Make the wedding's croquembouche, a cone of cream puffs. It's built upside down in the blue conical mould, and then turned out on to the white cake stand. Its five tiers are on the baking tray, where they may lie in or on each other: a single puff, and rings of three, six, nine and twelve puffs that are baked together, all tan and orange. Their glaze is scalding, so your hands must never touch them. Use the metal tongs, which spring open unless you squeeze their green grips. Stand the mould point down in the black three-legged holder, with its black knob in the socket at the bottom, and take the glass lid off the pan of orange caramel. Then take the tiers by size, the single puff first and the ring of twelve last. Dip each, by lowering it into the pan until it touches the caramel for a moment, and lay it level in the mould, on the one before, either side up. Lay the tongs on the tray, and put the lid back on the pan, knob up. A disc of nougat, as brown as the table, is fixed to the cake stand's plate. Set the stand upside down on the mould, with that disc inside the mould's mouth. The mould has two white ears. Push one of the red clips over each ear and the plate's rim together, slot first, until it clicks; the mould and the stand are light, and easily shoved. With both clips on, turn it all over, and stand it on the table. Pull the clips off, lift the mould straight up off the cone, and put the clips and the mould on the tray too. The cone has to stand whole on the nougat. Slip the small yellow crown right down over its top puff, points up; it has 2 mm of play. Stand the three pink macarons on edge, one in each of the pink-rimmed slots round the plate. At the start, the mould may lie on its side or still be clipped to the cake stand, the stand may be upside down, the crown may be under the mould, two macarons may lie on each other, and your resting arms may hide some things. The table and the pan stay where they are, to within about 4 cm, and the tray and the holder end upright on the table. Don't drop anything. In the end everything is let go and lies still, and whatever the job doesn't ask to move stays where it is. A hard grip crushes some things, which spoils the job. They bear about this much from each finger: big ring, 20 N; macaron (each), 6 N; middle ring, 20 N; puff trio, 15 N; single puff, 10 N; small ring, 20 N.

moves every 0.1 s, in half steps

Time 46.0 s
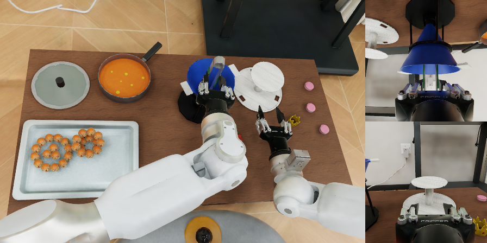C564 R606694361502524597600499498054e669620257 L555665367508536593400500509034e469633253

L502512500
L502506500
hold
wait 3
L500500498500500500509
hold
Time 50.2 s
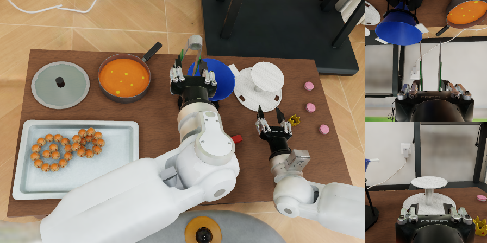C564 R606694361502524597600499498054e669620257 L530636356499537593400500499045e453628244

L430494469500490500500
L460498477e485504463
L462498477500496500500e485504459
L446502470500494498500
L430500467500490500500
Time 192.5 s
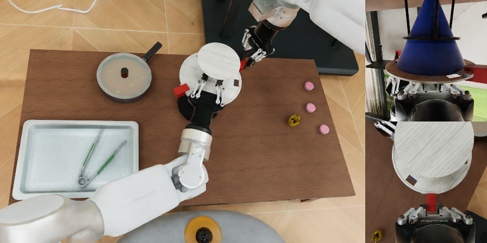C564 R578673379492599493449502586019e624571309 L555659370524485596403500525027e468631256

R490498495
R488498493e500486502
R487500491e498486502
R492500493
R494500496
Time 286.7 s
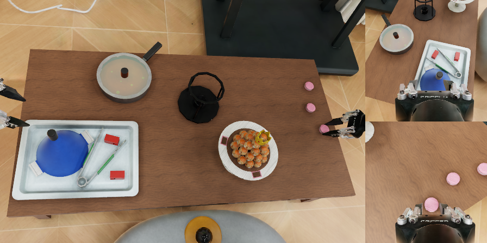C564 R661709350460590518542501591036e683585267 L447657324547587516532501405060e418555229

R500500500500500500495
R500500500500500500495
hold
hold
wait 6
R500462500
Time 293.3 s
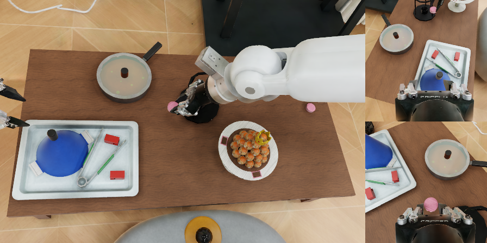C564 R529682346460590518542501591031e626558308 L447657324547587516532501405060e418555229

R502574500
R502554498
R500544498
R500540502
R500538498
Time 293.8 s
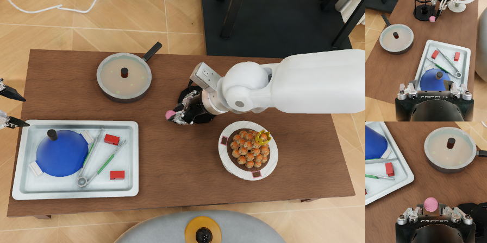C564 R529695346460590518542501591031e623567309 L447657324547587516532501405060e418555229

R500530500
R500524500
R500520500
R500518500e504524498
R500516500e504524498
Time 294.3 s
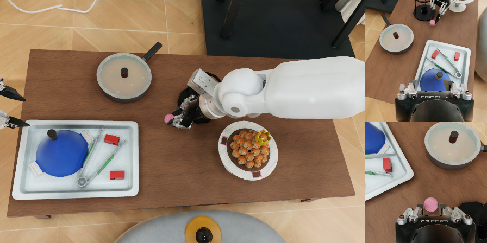C564 R529701345461590517541500591031e621571309 L447657324547587516532501405060e418555229

R500516502
R502514504
R500510502
R498504500
hold
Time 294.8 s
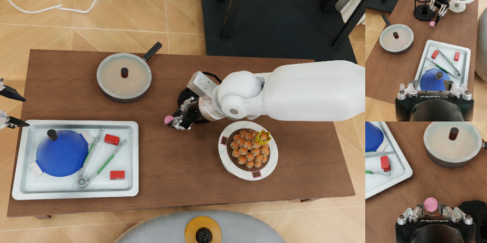C564 R529703346461590517542501591031e621574309 L447657324547587516532501405060e418555229

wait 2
R500510500498500498500
R500516500
R500518500498500496500
R500512500
R498510500
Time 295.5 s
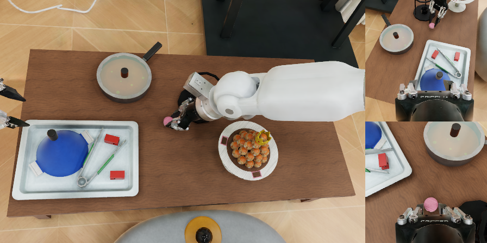C564 R529706346462591517542501591031e619576309 L447657324547587516532501405060e418555229

R502514498498500498500
R502516498
R500514500498500496500e498518498
R500508500e502514498
R496500500
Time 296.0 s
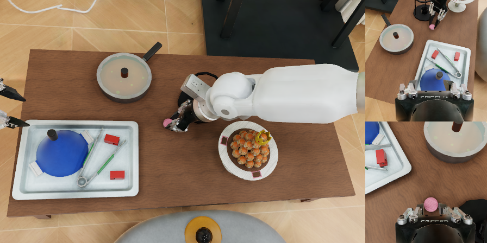C564 R529709346464592515542501591031e618578309 L447657324547587516532501405060e418555229

R500500500500500500515
R500500502500500500515
R500500500500500500511
R500500500
hold
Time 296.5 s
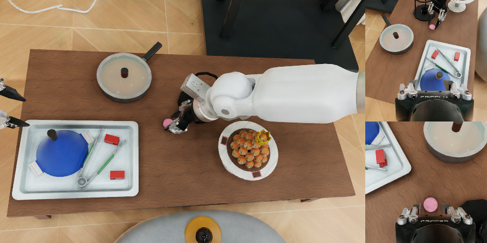C564 R529709346464592515542501591046e619577309 L447657324547587516532501405060e418555229

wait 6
R508466497
R517432493
R514404499504504504500
R508396501506506506500
R502390496505506508505
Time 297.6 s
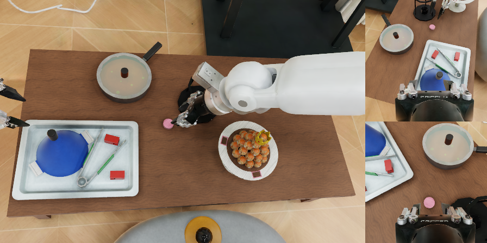C564 R532690345463591519544500590046e628566308 L447657324547587516532501405060e418555229

R498384500505506508505
R504388500505506508500
R508392503507506509500
R526410504507506509500e546432477
R538424505507506509500e548434471
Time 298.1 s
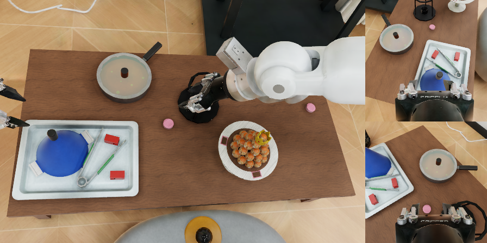C564 R535665346457587526549498587050e640552304 L447657324547587516532501405060e418555229

R562450508508508507500
R570464509506508506500
R554480506502506504500
R552488508504504504500
R564496509504504504500e548486467
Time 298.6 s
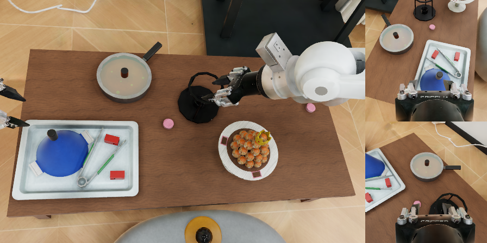C564 R549658348455583532554497584050e654547296 L447657324547587516532501405060e418555229

R578500510504506504500e555488462
R576498509504506504500
R576500508504506504500
R576500509504506506500
R548502505502506504500
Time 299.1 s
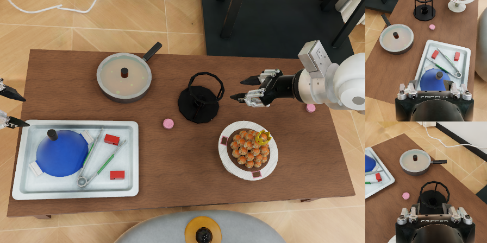C564 R567658350453580537557496582050e668546286 L447657324547587516532501405060e418555229

R550502508502506502500
R560498506504504504500
R579500512504506506500e558520444
R550500506502504504500e539518463
R548500507502506504500
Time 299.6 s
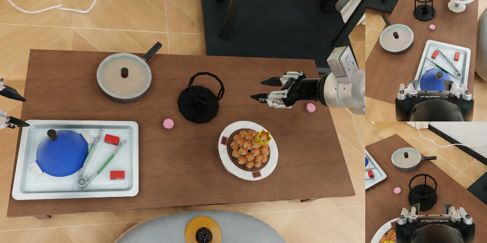C564 R580657352451577541560496580050e678549276 L447657324547587516532501405060e418555229

R559498510504506504500
R577502512504508504500
R551500510502504504500
R549500510502504504500e527518462
R563498513504506504500e534524452
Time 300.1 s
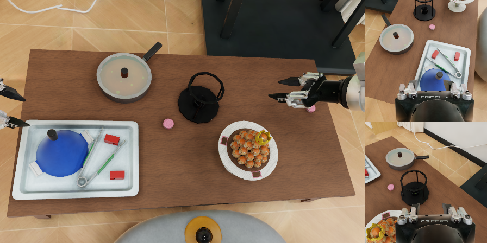C564 R594657354450575544562496578050e685552267 L447657324547587516532501405060e418555229

R579500514504510506500
R549500512504506504500
R551502510502504502500
R561500510504504504500
R583500516504508504500
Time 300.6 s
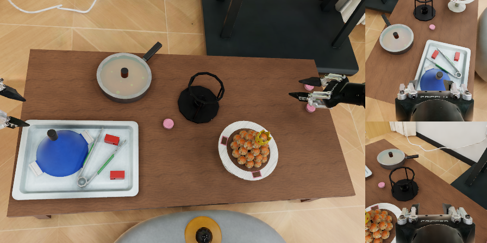C564 R608657356449571548565496576050e690555257 L447657324547587516532501405060e418555229

R554502508502506502500
R551498512504506504500e514518467
R561498510504504506500
R583502514504508504500
R553500510504506502500
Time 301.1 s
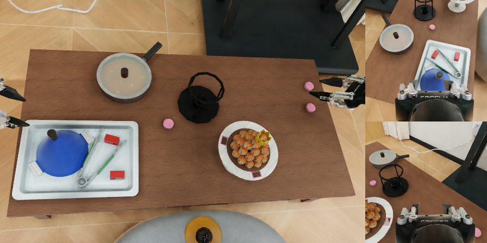C564 R623657358449568552568496573050e694559249 L447657324547587516532501405060e418555229

R550500508504506502500
R562500508504504504500
R581504512504506504500
R555504510502506502500
R554506508502506502500
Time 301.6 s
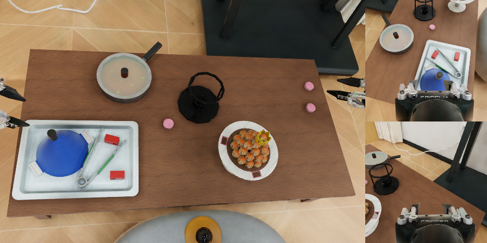C564 R636657361448565556571496571050e695561244 L447657324547587516532501405060e418555229

R562506508504504506500
R578512510504508504500
R576526508504508504500e502514496
R568534507506508506500e499516508
R554532504502508504500
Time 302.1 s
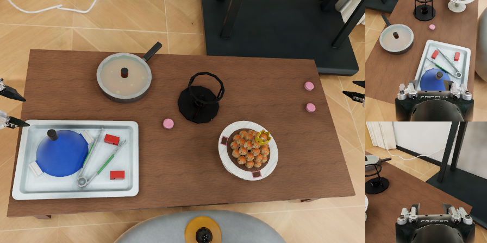C564 R652661363448559561575497567050e695563245 L447657324547587516532501405060e418555229

R538546503502506504500
R530556506506504506500
R528558496
R519562493500504500500
R508566501504506504500
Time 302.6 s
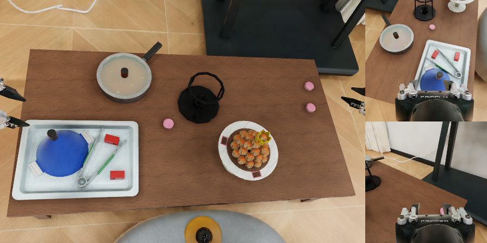C564 R657672365448554566578497563050e693566253 L447657324547587516532501405060e418555229

R504580494500504504500
R507582492500504502500e481548537
R504580496502504502500e482556531
R502574496502506504500
R500552498
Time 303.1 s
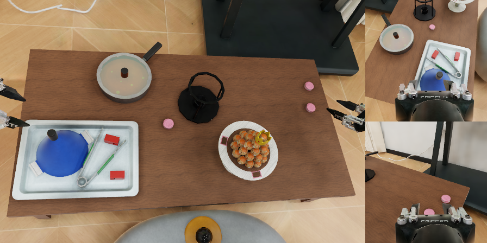C564 R658690364449551569580499560050e688577262 L447657324547587516532501405060e418555229

R502542498502502502500
R504536502
R500540496502502500500
R500530500e494536496
R500524500500500502500e497532492
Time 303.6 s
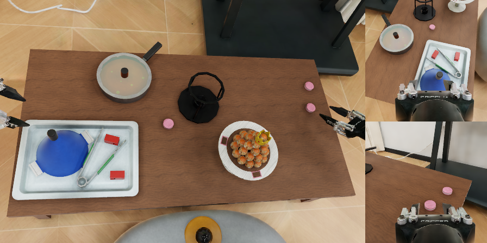C564 R658698363449549571581499559050e685585264 L447657324547587516532501405060e418555229

R504516502
R504516502502502502500
R500514502
R500516500
R500514502
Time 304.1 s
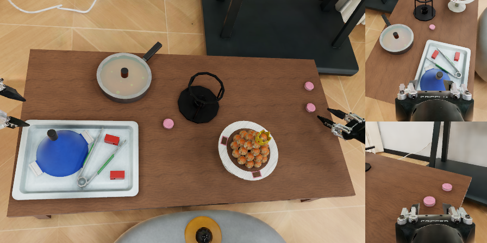C564 R658702364449548572581500558050e683589264 L447657324547587516532501405060e418555229

R500508502e501518488
Re503512486
R506496504
R506498502
R506498500
R504498500
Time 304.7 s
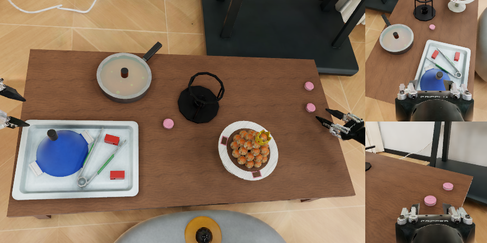C564 R658703364449547572581500558050e683591263 L447657324547587516532501405060e418555229

hold
hold
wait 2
R489508513
R480514523502502500500
R474518524
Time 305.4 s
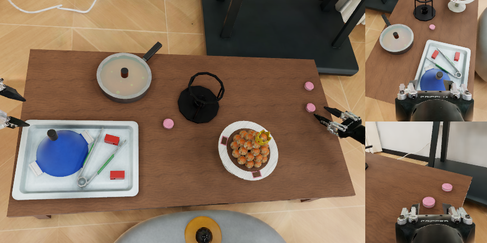C564 R656704367450547572582499557050e682593264 L447657324547587516532501405060e418555229

R479514517
R489510515
R491510513e494520496
R489510511e494520494
R491506511
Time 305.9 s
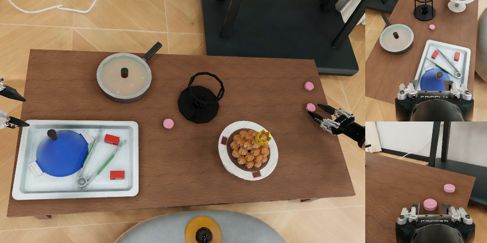C564 R654707370450547573582499557050e680597265 L447657324547587516532501405060e418555229

R489508511
R489510511
R491506507
R496504502500500500495
R498502500498500500495
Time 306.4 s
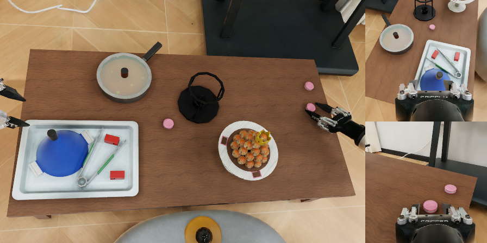C564 R652708372450547573582499557048e678599266 L447657324547587516532501405060e418555229

R498502500498500500495
R496500502500500500495e500506494
R498502500500500500495e500508494
R500500500500500502495
R500500498500500500495
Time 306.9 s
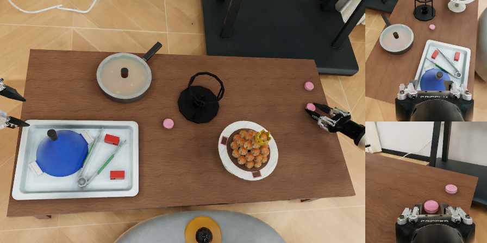C564 R652708372450547572582500557040e678599266 L447657324547587516532501405060e418555229

R502502500500500500495
R496500498500498500495
R500500502500500500495
R498500502500500500495
R498500500500500500495
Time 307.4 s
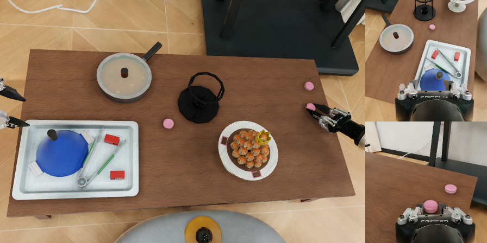C564 R652708372450547572582500557033e679599266 L447657324547587516532501405060e418555230

hold
hold
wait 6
R500472498 L526514506501512508492
R498442498500496500500 L551526512505522518492
R502442502 L556524506503520514495
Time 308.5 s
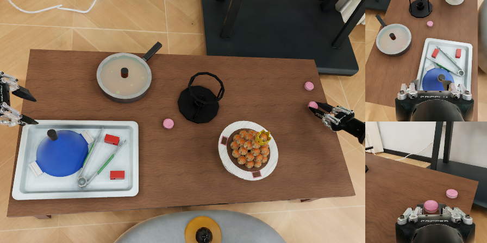C564 R651702371449547571581500559031e682594264 L453660326541590515523505403053e419554233

R496448496502490496500 L556524502503520512500
R483452483500480494500 L558532508505522518500
R491454489502484496500e520476479 L556524504503520514500
R491458489502482494500e515480481 L556524502503520514500e510504531
R483454481503474492500 L556532506507522519500e513504539
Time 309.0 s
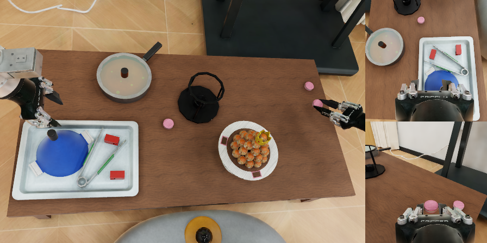C564 R647692366440550562569495572031e686587260 L465666328529595513505512401053e422553242

R489458489503480492500 L562524506505520512500
R489458489503480492500 L556524504503520514500
R480456478503472492500 L556530508505522518500
R489460489502478494500 L554526502503520514500
R489462489505480492500 L552526502503520514500
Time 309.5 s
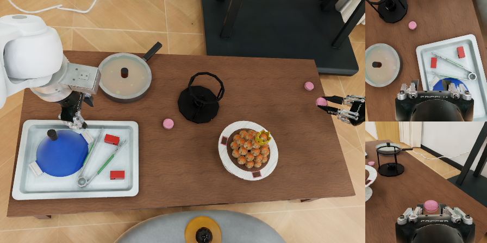C564 R643683362431554549552489585031e688581259 L478672331518597513485516402053e428551254

R483460479503474490500 L556532508505522518500
R487462485502478494500 L554526504503520514500e529512548
R487462489505478492500 L552526502503520514500e531516546
R483462481505474490500e507490490 L560530508505522518500
R485462489504480494500e505494490 L558524506505520514500
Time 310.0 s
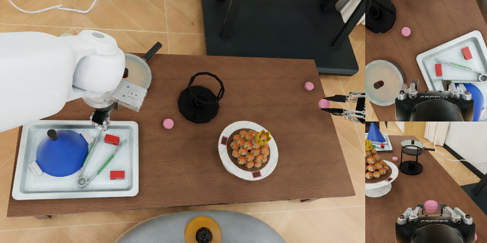C564 R639674356427559533530484594031e690577258 L492679334506599515465516408053e437553268

R485462489504480494500 L554526506505518514500
R482464479505474490500 L556530508505522518500
R483464489504480494500 L554526504503520514500
R483464489504478494500 L548526505505518514500
R481466481507472490500 L551530512507522519500
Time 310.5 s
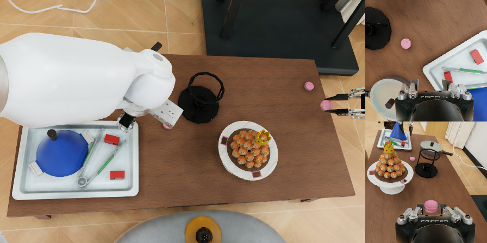C564 R635667350426564519508480598031e690574258 L505685336494598521447515416053e451554281

R481466489507478492500 L552526504503520514500
R479468486505478492500 L548528505503518516500
R482468479507474490500 L551530512507520521500
R481470487507480492500 L550526506505518514500
R481472485507478492500 L546528505503518514500
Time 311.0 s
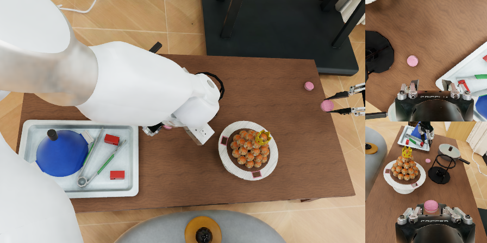C564 R630661345429570507486476596031e690572259 L518691339485595527432510428053e470558292

R480472478507474490500 L549530514505522520500
R481474487507480492500e500502500 L550526508505520516500e563534523
R479476484507478492500e500504500 L546526507505518514500e555542516
R478478478509474491500 L556532508505520516500
R479480484506478494500 L554526508505518514500
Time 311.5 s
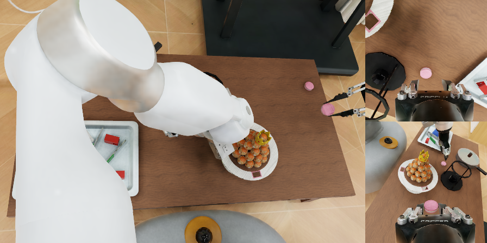C564 R626656340435576496463473589031e690571259 L532697341477591535418502442053e487565298

R475480480509476493500 L520514503501506508500e514536501
R474482474511470487500 L498504504e478534494
R466478469513466487500 L502504496
R466480469515466487500 L504502496
R466486467515466487500 Le480520495
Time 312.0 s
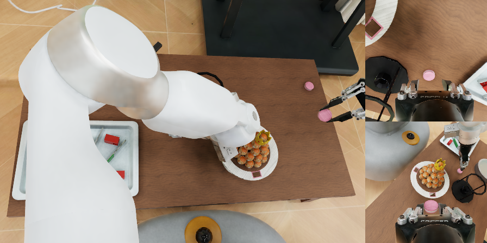C564 R620653332447584488438471573031e690569259 L532698342475590536418500443053e488570298

R466488467515466487500 Le475528492
R466494467515468485500 L502504494
R466496467517468485500
R462502465517468487500
R463506463519468487500 Le473532490
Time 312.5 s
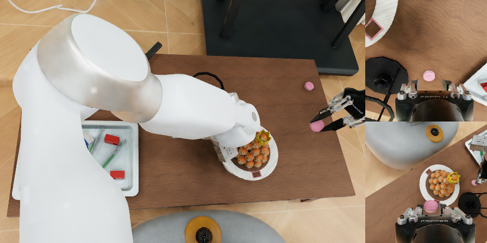C564 R613654324464592489416473547031e690568260 L533698342475590536417500444053e486573297

R465510463519468487500 Le469538488
R465512461519470487500 L503506492
R465518461521472485500
R463522457521472487500 L498496504
R463528455523472488500 L498498504e475532488
